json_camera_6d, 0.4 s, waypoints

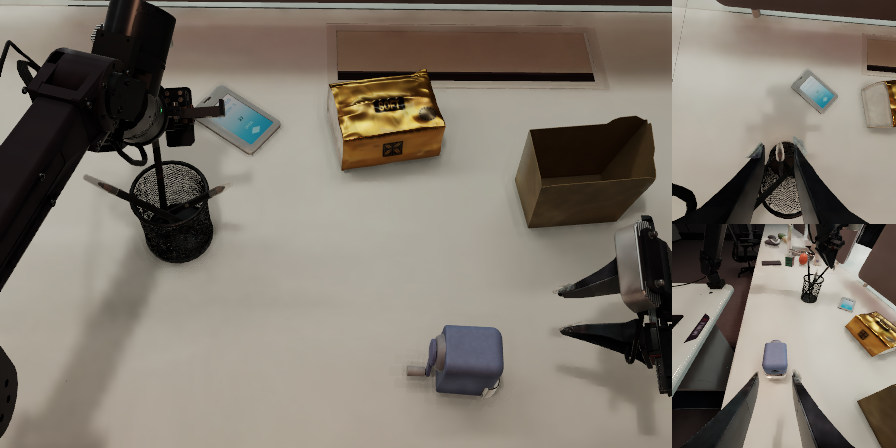R 231 85 765, -90 16 41, 6 -87 49, 34. L -206 -109 886, -7 -1 100, 99 -8 6, 34. Camera 866, 3 -50 -87
{"right": {"position": [0.231, 0.085, 0.765], "rotation": [-0.438, -0.464, -0.770, 0.064, -0.871, 0.488], "gripper": 0.034}, "left": {"position": [-0.206, -0.109, 0.886], "rotation": [-0.078, -0.997, -0.019, 0.995, -0.080, 0.065], "gripper": 0.034}}

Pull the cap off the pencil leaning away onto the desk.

{"right": {"position": [0.234, 0.092, 0.768], "rotation": [-0.466, -0.476, -0.746, 0.054, -0.857, 0.513], "gripper": 0.034}, "left": {"position": [-0.206, -0.109, 0.892], "rotation": [-0.073, -0.997, -0.019, 0.996, -0.074, 0.058], "gripper": 0.000}}
